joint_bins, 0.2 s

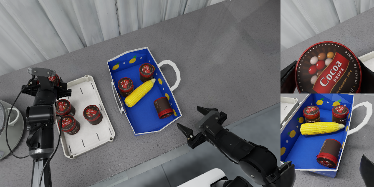R joints 10 48 -49 3 36 0, 269 -220 200, 82 22 -53, 27 -96 1, 79. L joints -17 120 -126 14 44 6, 586 171 195, 84 -2 -54, -27 -88 -40, 64. Camera 162 -7 793, 39 -15 -91, -39 -92 -1

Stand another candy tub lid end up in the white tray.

128 128 128 128 128 128 205 136 134 122 115 129 103 136
